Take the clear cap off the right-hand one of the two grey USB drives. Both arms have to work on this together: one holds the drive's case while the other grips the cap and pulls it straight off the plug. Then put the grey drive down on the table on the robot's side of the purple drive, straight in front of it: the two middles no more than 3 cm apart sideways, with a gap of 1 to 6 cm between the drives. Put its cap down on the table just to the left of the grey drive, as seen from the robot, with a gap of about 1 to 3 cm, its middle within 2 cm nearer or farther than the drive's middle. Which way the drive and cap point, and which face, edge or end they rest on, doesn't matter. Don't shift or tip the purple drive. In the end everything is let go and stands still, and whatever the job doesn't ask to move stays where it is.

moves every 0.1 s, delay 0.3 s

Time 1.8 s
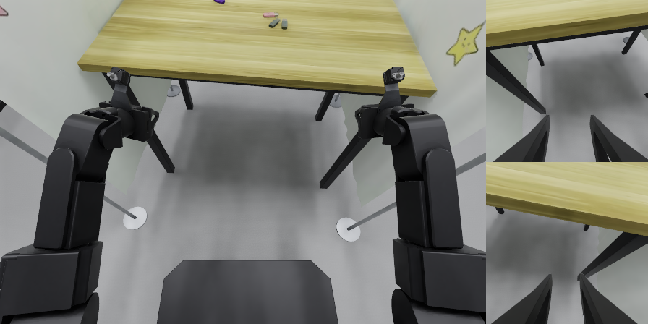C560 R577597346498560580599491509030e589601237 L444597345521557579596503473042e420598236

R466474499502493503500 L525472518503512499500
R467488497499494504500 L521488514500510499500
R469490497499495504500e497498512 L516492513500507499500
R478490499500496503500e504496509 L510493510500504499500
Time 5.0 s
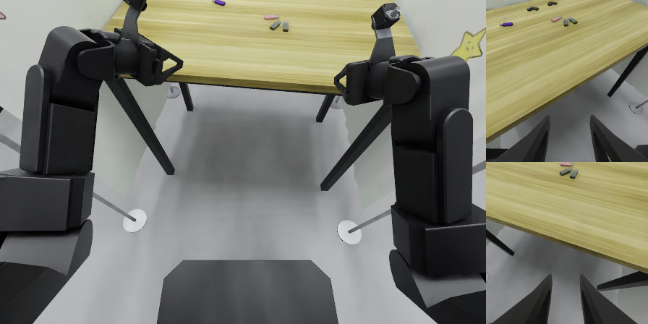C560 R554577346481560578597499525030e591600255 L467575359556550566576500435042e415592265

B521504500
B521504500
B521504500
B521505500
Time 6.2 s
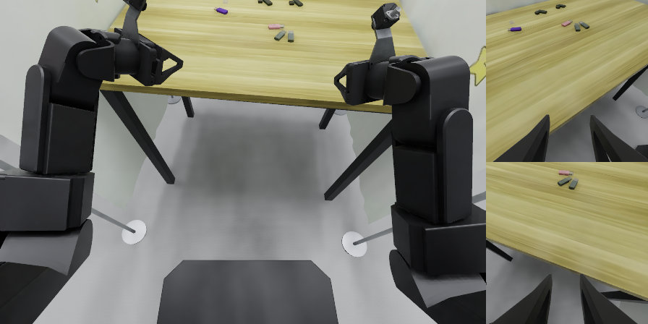C561 R552574345480560577597499526030e589596254 L464571356555550566577500436042e414588262

B520505500
B520505500
B521505500
B521505500
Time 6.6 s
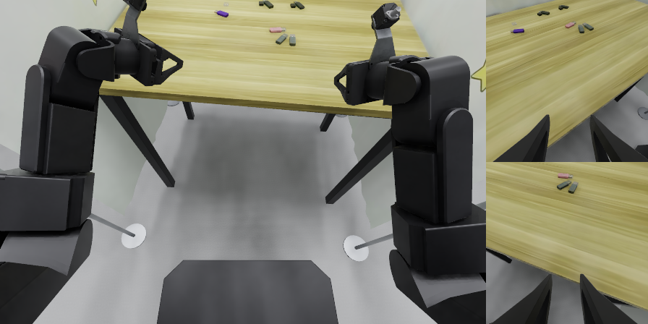C560 R546576345480560577597499526030e584598254 L458573357555550566577500436042e408590263

B521505500
B520505500
B520504500
B520504500
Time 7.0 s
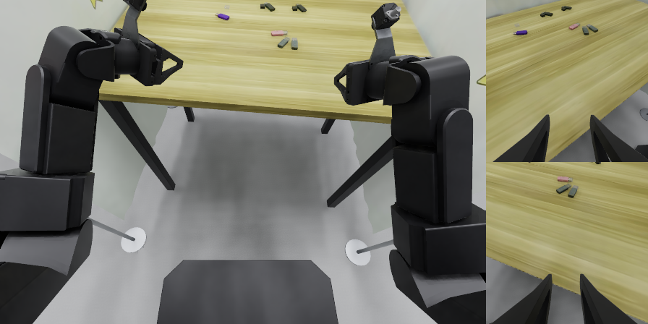C560 R550576344480560577597499526030e588598253 L462574356555550567577500436042e412591261

B520504500
B520505500
B520505500
B520505500
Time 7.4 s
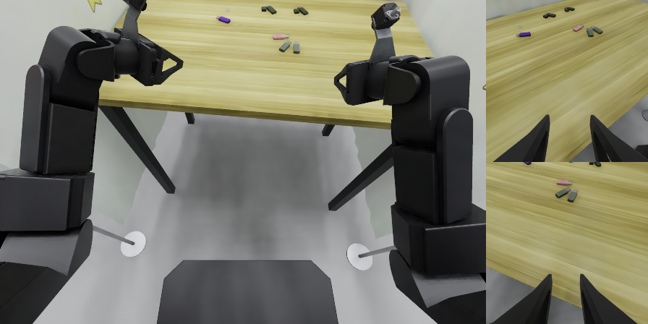C560 R555579349480560577597499526030e592601258 L467576361555550567577500436042e417593266

B521505500
B521505500
B521504500
B520504500
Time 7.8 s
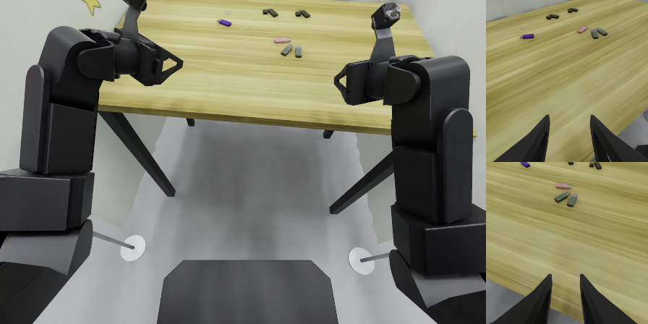C560 R551577346481560578597499524030e588600255 L464575359556550566576500435042e412592266

B520504500
B520505500
B520505500
B520505500
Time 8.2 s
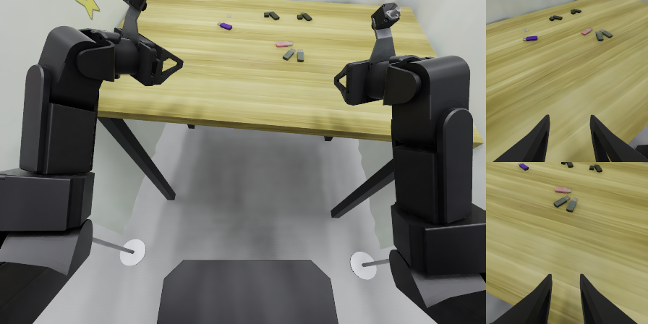C560 R554575341480560577597499526030e591598250 L466573353555550567577500436042e416590258

B520505500
B520505500
B520505500
B521505500
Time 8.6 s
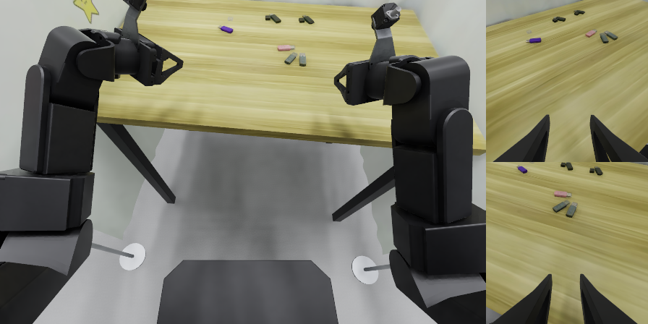C560 R550577343480560577597499525030e587599252 L463574355556550566577500436042e412591261

B521504500
B521504500
B520504500
B520505500
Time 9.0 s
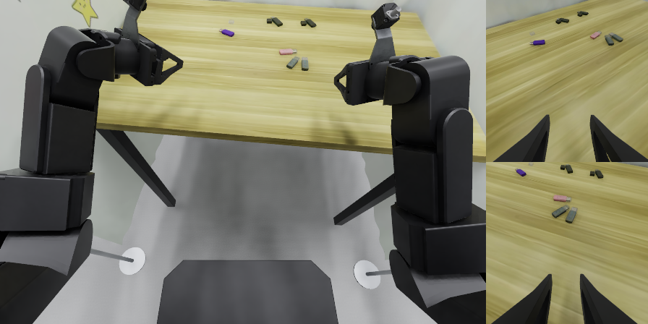C560 R553575345479560577596499527030e591598254 L465573356555550567577500437042e416590261

B520505500
B520505500
B520505500
B520505500
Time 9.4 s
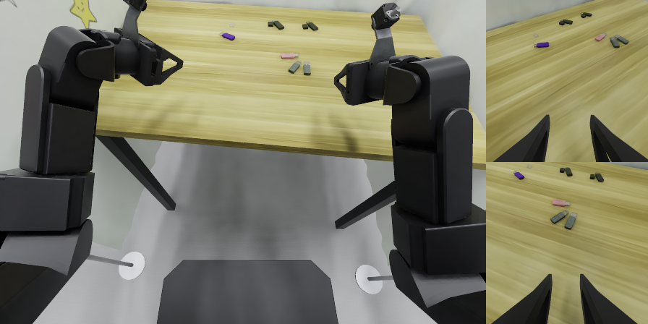C560 R554577342479560577597499526030e592600252 L466575354555550567577500436042e416592259

B520505500
B521504500
B521504500
B521504500
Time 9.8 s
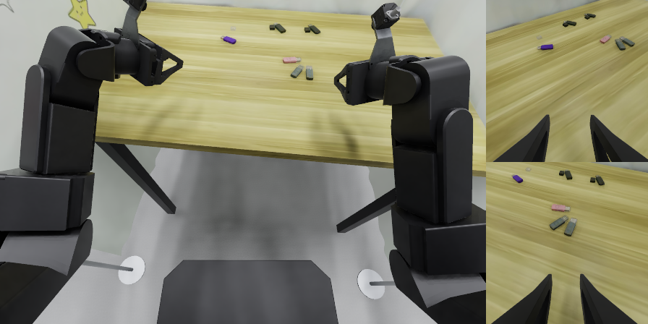C560 R553576346479560577597499526030e591599255 L466574357555550567577500436042e416591263

B520505500
B520505500
B520505500
B520505500
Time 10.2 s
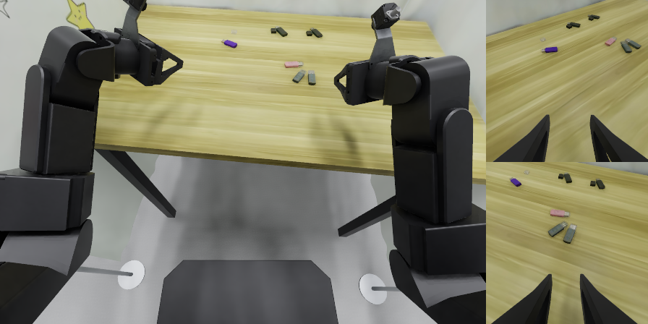C561 R551577344480560577597499526030e588599253 L463574356555550566577500436042e413591262

B520505500
B520504500
B520504500
B516503500
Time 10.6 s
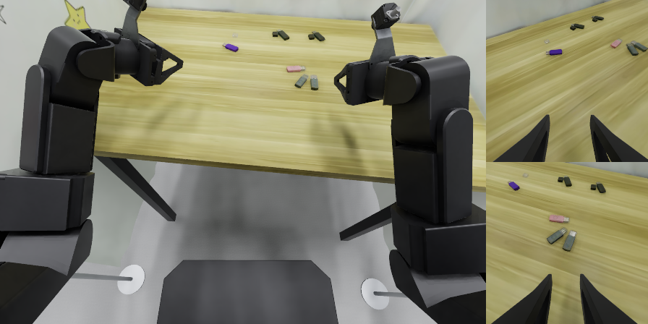C560 R551575342480560577597499526030e588597251 L463572354555550566577500436042e413589260

B511503500
B506502500
hold
hold
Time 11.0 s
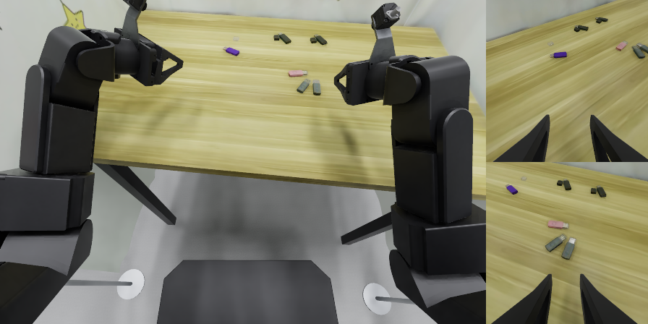C561 R552576345479560577596499527030e591598254 L464573355554550567578500437042e415590260

hold
R499501501e501500501
R494501505500500502500e504497506
R486502510499500503500e507492514
R482505514497501503500e510487522
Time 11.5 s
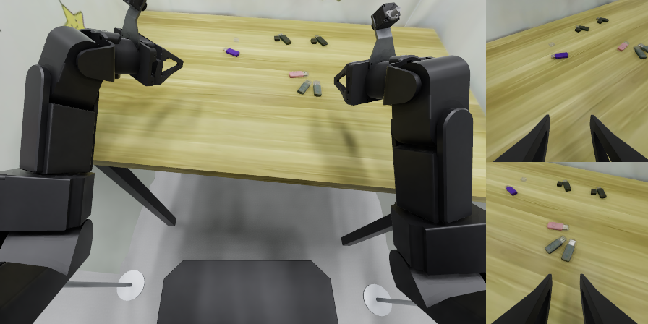C561 R552576344479560577596500527030e591598255 L464573355554550567578500437042e415590260

R480511517495502503500e512482526
R481515517494503502500e514479528
R485520517493505500500e514476530
R492524517493507498500e514474529
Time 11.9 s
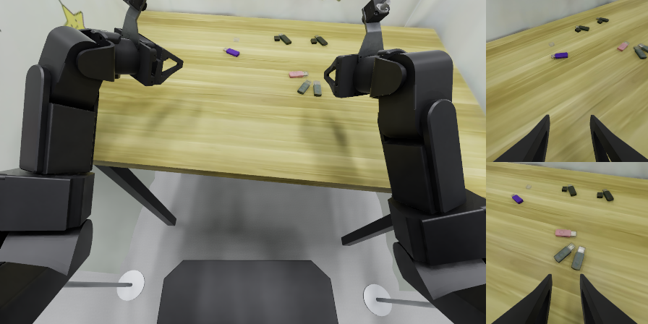C561 R546575348476560577597507525030e593594260 L464573355554550567578500437042e415590260

R498528515493509496500e513473528
R508529513494511494500e513473525
R514528511495511492500e512474522
R520525509496511492500e510476519
